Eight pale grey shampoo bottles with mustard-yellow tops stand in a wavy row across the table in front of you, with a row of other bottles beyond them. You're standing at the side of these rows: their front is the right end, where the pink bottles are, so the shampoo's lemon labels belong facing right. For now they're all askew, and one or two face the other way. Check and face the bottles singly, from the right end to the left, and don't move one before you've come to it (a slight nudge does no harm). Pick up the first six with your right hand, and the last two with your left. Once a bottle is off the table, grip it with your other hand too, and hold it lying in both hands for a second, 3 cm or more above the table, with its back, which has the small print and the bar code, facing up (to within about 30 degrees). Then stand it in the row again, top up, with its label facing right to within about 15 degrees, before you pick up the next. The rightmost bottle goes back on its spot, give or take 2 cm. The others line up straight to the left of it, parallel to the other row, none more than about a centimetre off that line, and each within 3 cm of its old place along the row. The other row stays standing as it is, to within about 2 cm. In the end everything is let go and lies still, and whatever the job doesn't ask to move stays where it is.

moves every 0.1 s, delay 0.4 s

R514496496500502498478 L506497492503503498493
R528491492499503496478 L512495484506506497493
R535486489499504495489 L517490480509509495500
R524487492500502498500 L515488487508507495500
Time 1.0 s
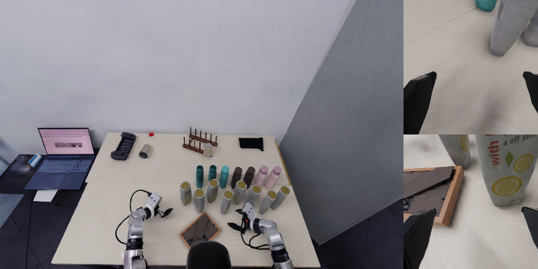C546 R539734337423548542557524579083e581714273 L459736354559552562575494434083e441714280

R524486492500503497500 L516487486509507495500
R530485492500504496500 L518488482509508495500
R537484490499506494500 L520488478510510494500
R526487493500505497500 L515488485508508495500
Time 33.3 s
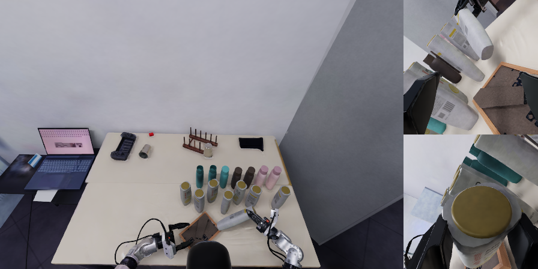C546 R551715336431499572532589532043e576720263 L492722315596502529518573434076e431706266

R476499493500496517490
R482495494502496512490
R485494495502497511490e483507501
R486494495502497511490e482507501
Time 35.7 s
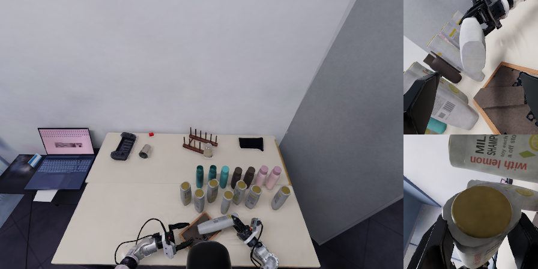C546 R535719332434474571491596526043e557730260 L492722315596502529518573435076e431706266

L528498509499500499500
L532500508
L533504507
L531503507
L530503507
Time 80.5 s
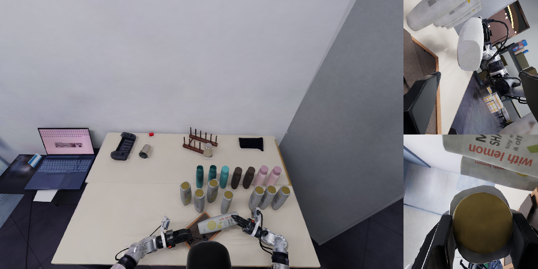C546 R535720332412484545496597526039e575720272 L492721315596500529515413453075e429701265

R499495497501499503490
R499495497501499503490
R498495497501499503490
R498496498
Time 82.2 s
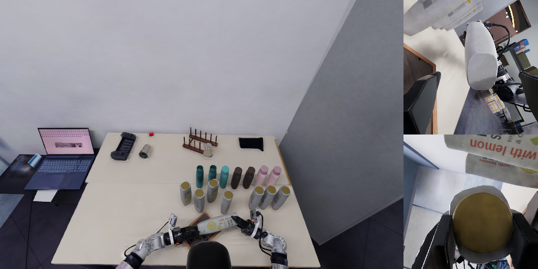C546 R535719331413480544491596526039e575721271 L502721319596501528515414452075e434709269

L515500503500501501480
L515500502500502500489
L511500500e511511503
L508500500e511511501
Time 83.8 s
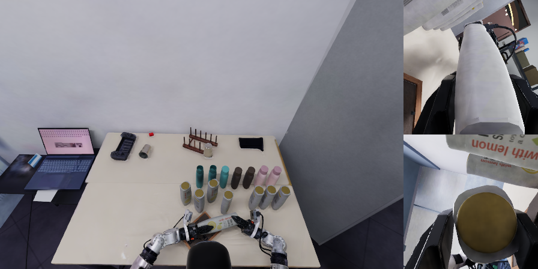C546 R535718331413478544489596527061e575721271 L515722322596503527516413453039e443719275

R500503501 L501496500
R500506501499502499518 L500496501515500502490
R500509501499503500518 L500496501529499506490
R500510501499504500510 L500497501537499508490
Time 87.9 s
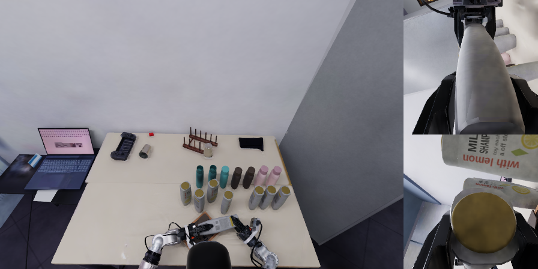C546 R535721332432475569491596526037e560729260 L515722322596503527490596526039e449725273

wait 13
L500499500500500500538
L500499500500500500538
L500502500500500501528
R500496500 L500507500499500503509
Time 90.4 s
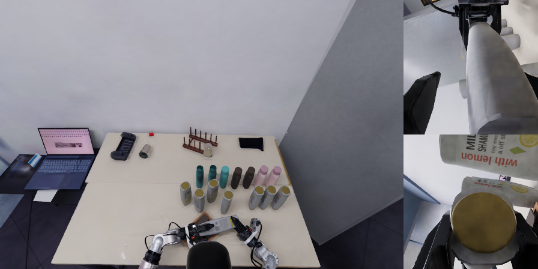C546 R535722332432475569491596526037e560729259 L514721322596502526491596527076e448724272

R510472492507501488490e507498500 L461497489
R507479493505501491490e503499501 L471498493
R510483499506502488490 L478500495500498500500
R515485504506504482490 L480502494500496500500
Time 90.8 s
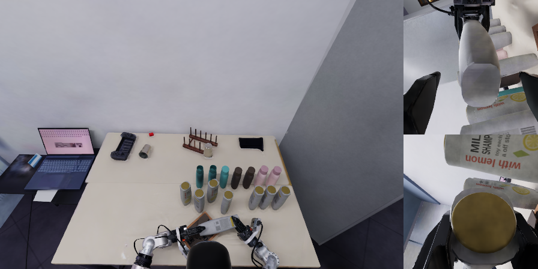C546 R536719332432476569495596528037e561729259 L503721318596502526491596526076e442721268

R519487509506506478490 L486502496500497500500
R519489511506506478490 L493499499
R520492514504507478490 L498498500
R522495515503508477490 L498499500
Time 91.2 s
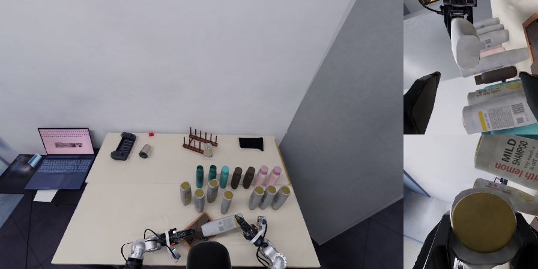C546 R540712331429482568511593536037e565727261 L494722316596502528491596525076e438717264

R524495513503509477490 L498500500
R525494513503509477490
R526493513502510477490
R526492513502510477490
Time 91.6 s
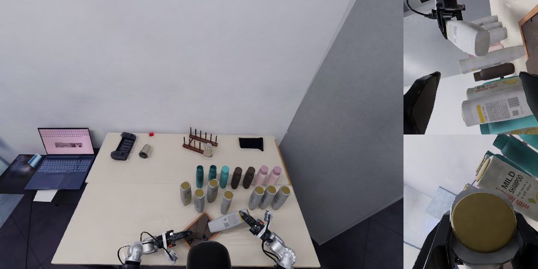C546 R545708334429495570533585540037e572724264 L493722315596502529491596526076e438717262

R525490513502510477490
R525487515503510476490
R520485519503512477490
R517486523503513477490
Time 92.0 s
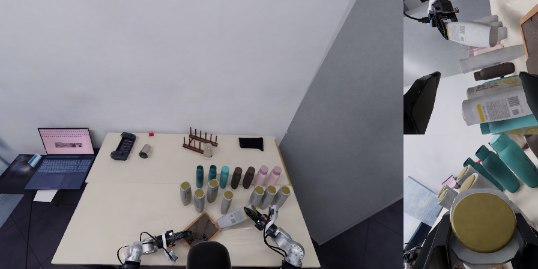C546 R553706338436513575561569540037e579717268 L492722315596501529491596526076e437717262

R507487527502513478490
R503488531502514479490
R495494533501516480490
R493500532499517480490
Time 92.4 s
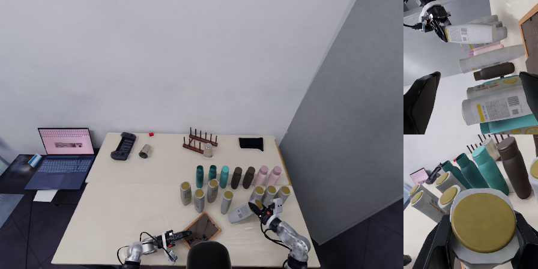C546 R557702343448528581581547536037e584710273 L492722315596501529491596526076e437717262

R497501522499513487490
R501507518497513489490
R503511518496514489490
R502509519497514490490e483501523
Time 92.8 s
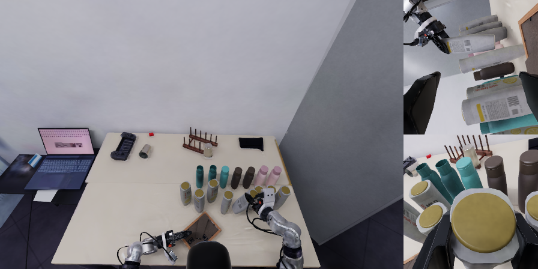C546 R553699354467538586594524526037e583705283 L492722315596502529491596526076e437717262

R507505513499511493490e487503515
R513504510499511493490
R516503509499511493490
R515503510499511494490
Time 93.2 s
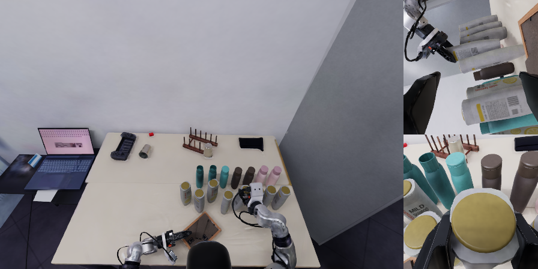C546 R549703358479546586598513517037e580704290 L492722315596502529491596526076e437717262

R514502510500510495490
R514500509501510495490
R514499509501510495490
R514499509501510495490e490502508
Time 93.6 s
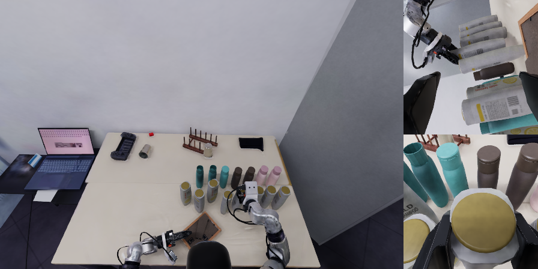C546 R549707360487551585599508511037e576705293 L492722315596502529491596526076e437717262

R513498509501509496490e490502507
R513495506502507496490
R516491505503507496490
R513491505503506498490
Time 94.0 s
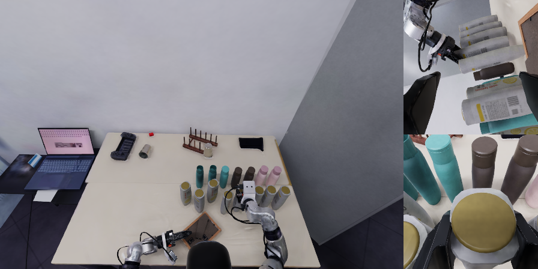C546 R549710362493553584600504506037e574705295 L492722315596502529491596526076e437717262

R513491505503506498490
R513491505503506498490
R510493503503505499490
R506495502502503499490
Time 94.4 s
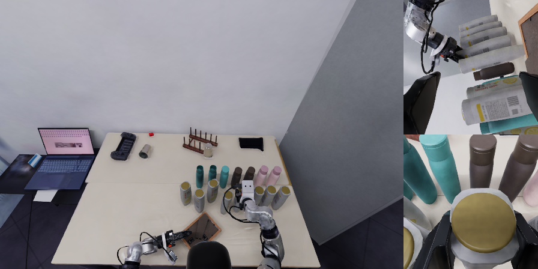C546 R549711362495555584600502505037e572706296 L492722315596502529491596526076e437717262

R503497501
hold
hold
hold
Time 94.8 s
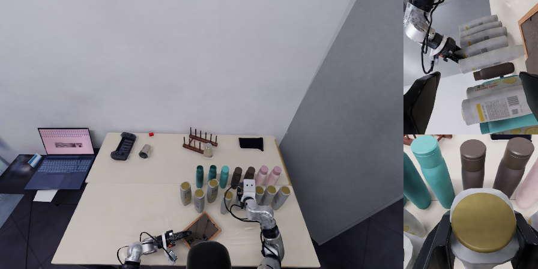C546 R552709363500553585600500500037e573706296 L492722315596502529491596526076e437717262

R500506501503501500490
R500512502506502499490
R499513502506501499490
R498509501504500499490
R499506501
R498506500
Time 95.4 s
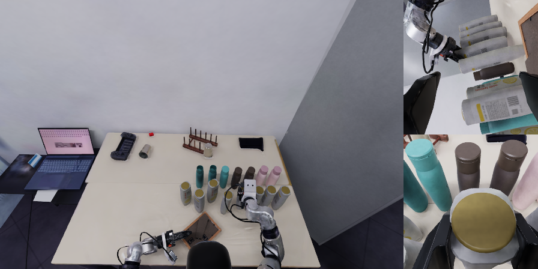C546 R553711363502550586600500498037e573707295 L492722315596502529491596526076e437717262

R498504500500499501515
R497503500500499501515
R497502500499499500511
R498505499
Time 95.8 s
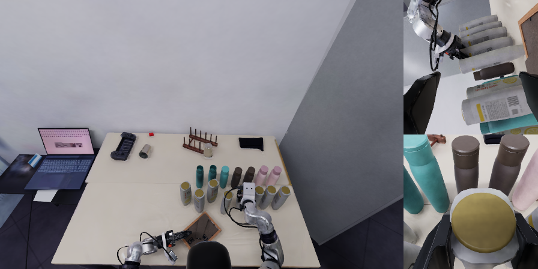C546 R554714364503547588600499497037e572710293 L492722315596502529491596526076e437717262

R499507498
R499509497497499500500
R499508498
R499500491
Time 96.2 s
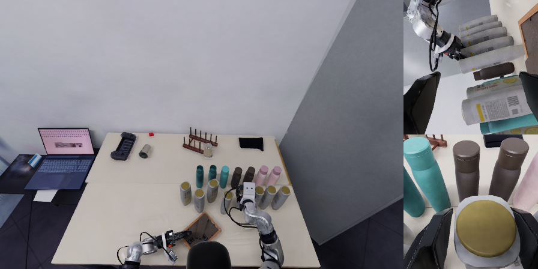C546 R553712365502545589600500497050e573710293 L492722315596502529491596526076e437717262

R498494484
R498485473
R498479467
R497484475
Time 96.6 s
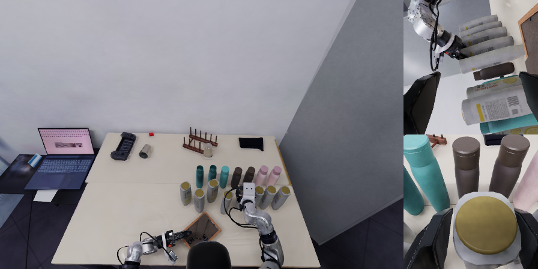C546 R553714363502547588600499498050e573710292 L492722315596502529491596526076e437717262

R497476485506495499500
R499467493512491497500
R493469500512488497510e511489497
R485478506509486499510e505492501
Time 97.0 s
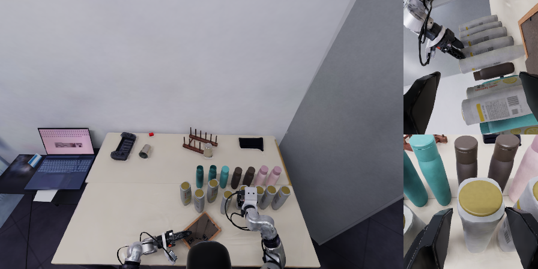C546 R553708354502547588600499498050e575710291 L492722315596502529491596526076e437717262

R478487507505486500506
R473493505502485500500
R471498500498485499500
R470501496496485499500
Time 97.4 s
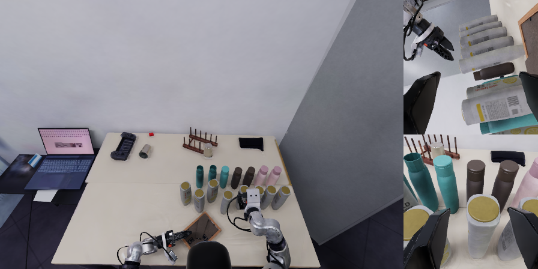C546 R550698354491536593599497511059e577707291 L492722315596502529491596526076e437717262

R472504490494486498500
R475506487493487497500
R484512485492491496500
R491517485492494497500e514488491
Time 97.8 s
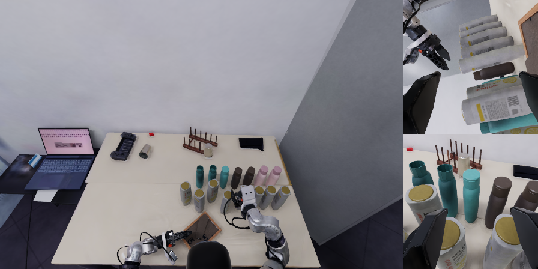C546 R540695354474534590596496529061e576705293 L492722315596502529491596526076e437717262

R498518488494497500500e514496486
R500516492497499503500
R500512496499500504500
R504507499501501503500
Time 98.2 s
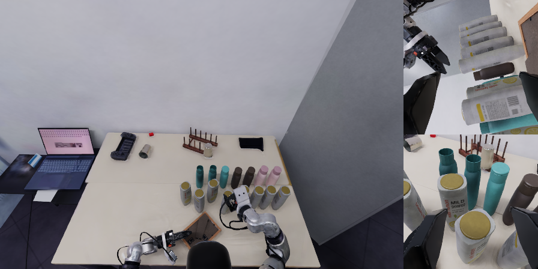C546 R534698350465543583591494541061e577702294 L492722315596502529491596526076e437717262

R504505499
R504505499501501502500
R504505499
R504506499500502502500e504502492
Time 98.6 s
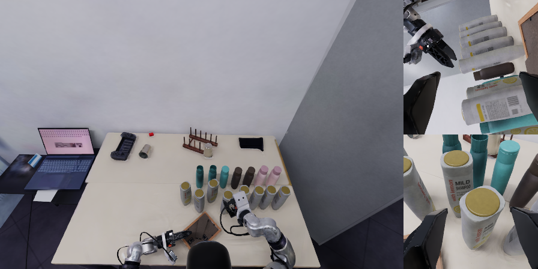C546 R534704347463546581591499542061e580704290 L492722315596502529491596526076e437717262

R503504499e504501493
hold
hold
hold
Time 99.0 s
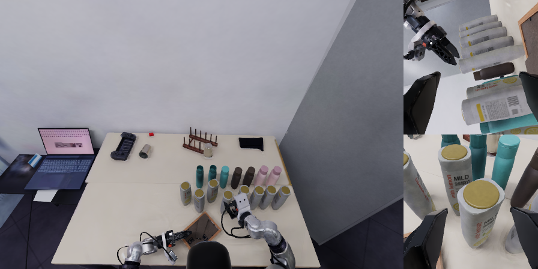C546 R535707346463545581591500542061e580706288 L492722315596502529491596526076e437717262

hold
R498506508498498499500
R495511515497495498500
R495516520495494497500
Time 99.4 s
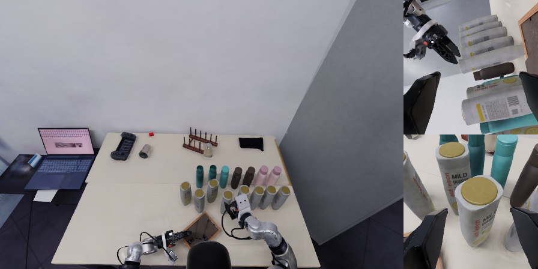C546 R535707346463544582591501541061e581706287 L492722315596502529491596526076e437717262

R496518520494494496500
R496514516495496497500
R497512513496497498500
R497508509497498499500
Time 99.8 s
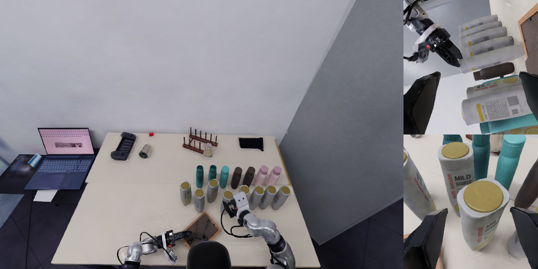C546 R533710350459547578589501546061e579706289 L492722315596502529491596526076e437717262

R499505507
R499501503500500500460
R500499502500501500460
R500498501501501500468
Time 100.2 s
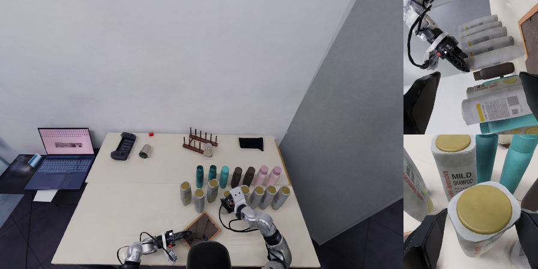C546 R531714354456552574587501550061e577705292 L492722315596502529491596526076e437717262

R500498501500500500472
R500498501501500500472
R500498501500500500472
R501486501 L500500500486500496500
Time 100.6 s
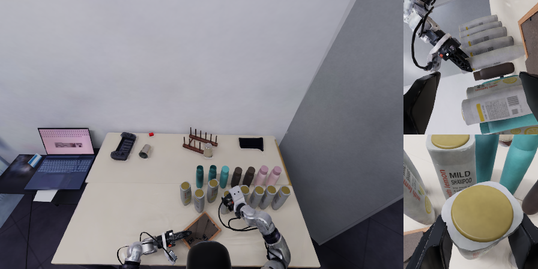C546 R531715355457552573587501550043e577705293 L492722315596502529491596526076e437717262

R500474500 L500500500471500491500
R502461506507501502490 L501497499464500488500
R504456511513502504490 L501496499466500488500
R507458513516503503490 L501496500470500489500
R511461505512500507490 L501497501467500488500
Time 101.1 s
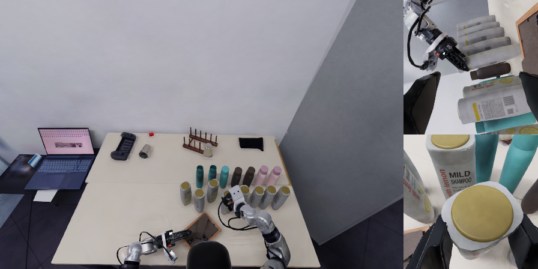C546 R531712355458554573586500550043e576703294 L492723315595503530493599512076e436715262

R515464497507496511490 L501498500462500487500
R518475486501492515490 L501498500458499486500
R517483479497490519490 L501499501456499485500
R517491475495491521490 L502499500471499489500
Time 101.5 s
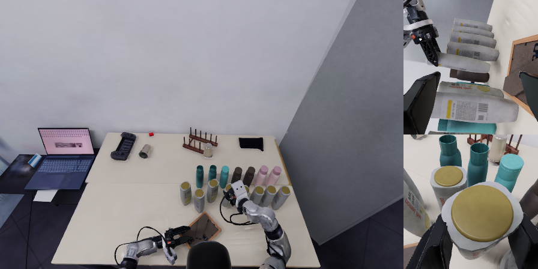C546 R533700358457543579587497549043e578700294 L492722315596503529505596473076e433710264

R516492475496492523490 L501499500486499494500
R515496479497495524490 L501499499497500499500
R514497484497498524490 L500499500
R510499492497502525490
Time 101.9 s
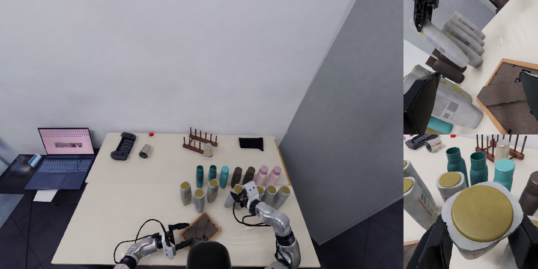C546 R541698351443540572582516555043e583700287 L492722315596502529519572433076e431705266

R506502497497503525490
R500505501497504525490
R498507503497504524490
R494508502497503523490
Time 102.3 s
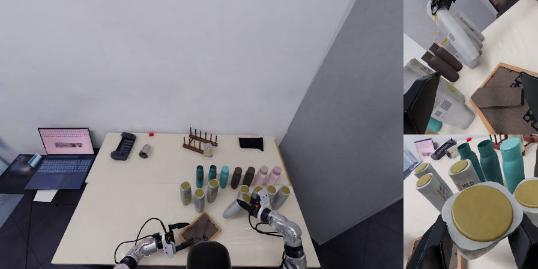C546 R546702345433530568573542554043e585706278 L492722315596502529520570431076e431704267

R492509500497503522490
R489509496497501521490e480522492
R487508493496499522490e480520492
R488508490496497521490
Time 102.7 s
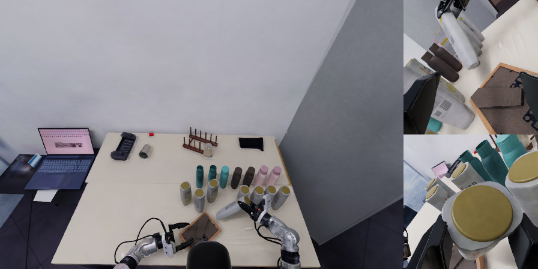C546 R546707345431516571561565545043e580715274 L492722315596502529520570431076e431704267

R489509486496496521490
R487507483497494523490
R486505482497493524490
R490500488499494517490
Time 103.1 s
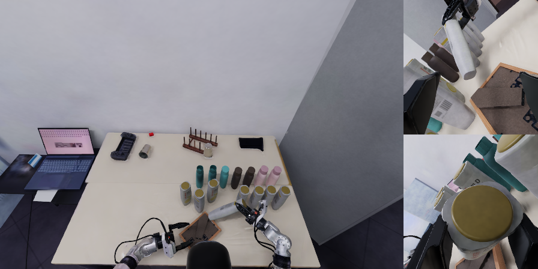C546 R542713344431504572544581538043e574722270 L492722315596502529520570431076e431704267

R490498488499494516490
R490498487499494516490e488507495
R489498486498494516490e486508495
R493497489500496512490
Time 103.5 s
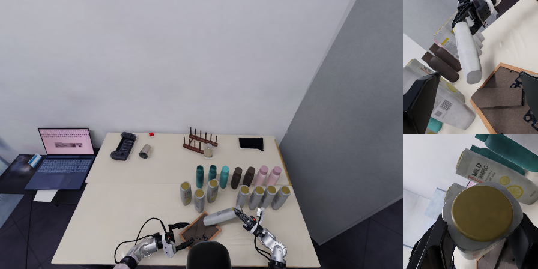C546 R540718339428493570523591533043e569725266 L492722315596502529519570431076e431704267

R495497490500497510490
R494497489499496511490
R492496489498495512490
R492494489499495513490
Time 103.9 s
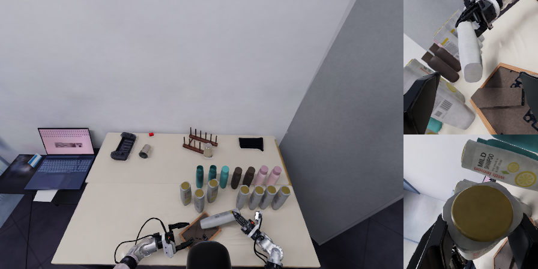C546 R537719336428486568509595530043e566727264 L492722315596502529519570431076e431704267

R492494489499495512490
R493494491500496509490e491504498
R494492493502497507490e492503500
R496493495502498504490
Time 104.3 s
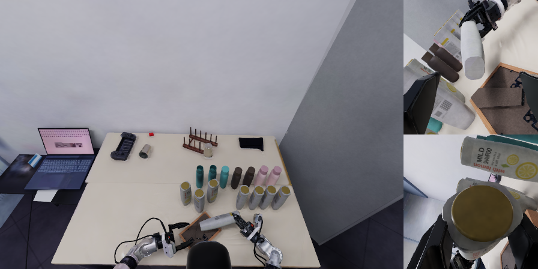C546 R537721334428482567500597526043e564728263 L492722315596502529519570431076e431704267

R497495496502498502490
R496494495502498503490
R496493495502498503490
R496493496502498503490
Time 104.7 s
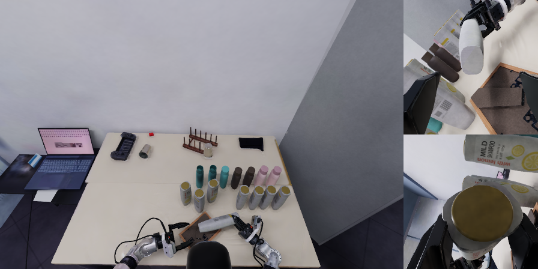C546 R536721333429479567494597524043e562729262 L492722315596502529519570431076e431704267

R497494497502498503490
R498498499
hold
hold
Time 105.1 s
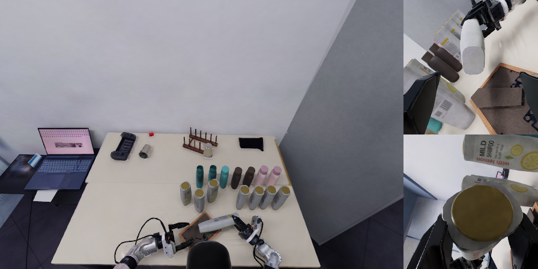C546 R535720332428477566493597525043e562729262 L492722315596502529519570431076e431704267

hold
hold
L514498505499500499500
L528497509
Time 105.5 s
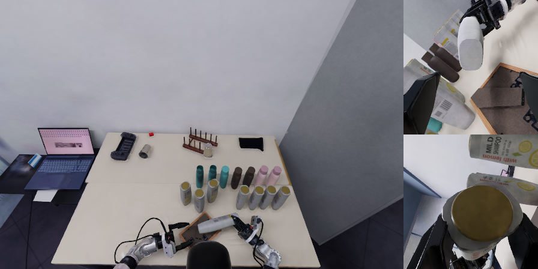C546 R535719332428476565491596526043e562729262 L492722315596502529519570431076e431705267

L534497510498501500500
L535500510
L534502509
L531502507499501501500
L521503504
L518502503499501502479
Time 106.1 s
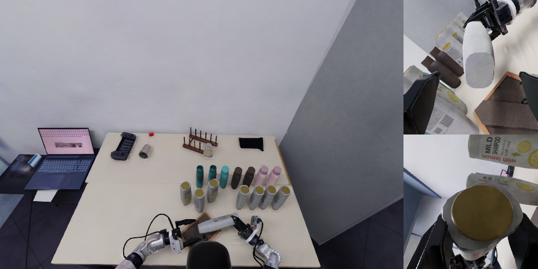C546 R535719332428476565491596526043e562729262 L502720319596500529520569430076e433708271

L516501503500501502479
L516500502500502501489
L510501501
Re496502502 L507501500
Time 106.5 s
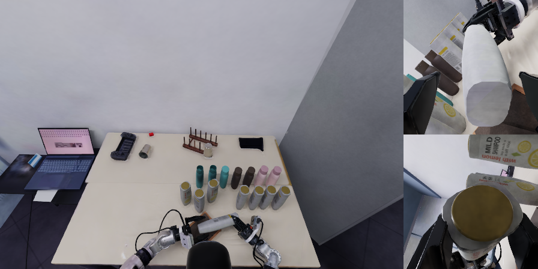C546 R535719332428476565491596526043e562729262 L511720322596501528520568429067e437711275

Re495502503 L506501500
L505500500502500500460
R501502500 L504499499502500500460
L503499499502500500474
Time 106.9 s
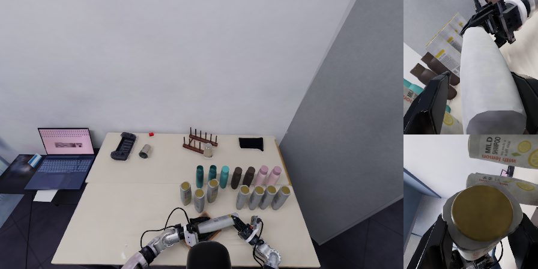C546 R535719332428475565490596526043e562729262 L514720323596502527519567428056e438713277

L502499499501500500477
L502498499501501500477
L502498499501501500477
R500500500500500499521 L502499499
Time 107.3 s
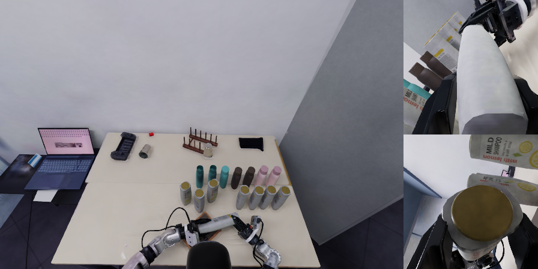C546 R535719332428475565490596526043e561729263 L515720323596502527519567428039e439713277

R500500500500500499521 L502499499
R499500499500500500516 L501498499
R500501500 L501494500
L501494500
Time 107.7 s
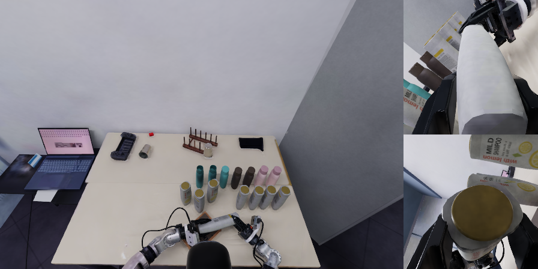C546 R535719332428475565491596526047e561729263 L515721323596503528519567429039e439713277

R501502500 L501495500
R501502500 L500496501
R500505501499501499518 L500497501515499502490
R500508501499503500518 L500497501529500506490
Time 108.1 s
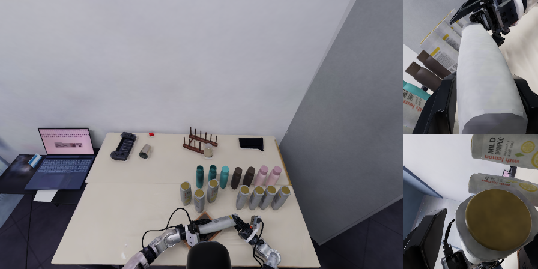C546 R535718332428474565490596527063e561729263 L515721323596504526517568429039e439713278

R500509502499504501510 L500500500537500510490
R499505502500504501500 L499503500544500513490
R499501503500505501500 L499502501552499514490
R499500503500505501500 L499503501557499516490
